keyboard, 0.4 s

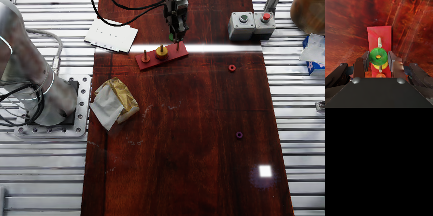R 37 751 564, 0 100 0, 31 0 -95, 35. Camera 847, 0 93 38, 100 0 0

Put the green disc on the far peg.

> d8 f1 w2 x35
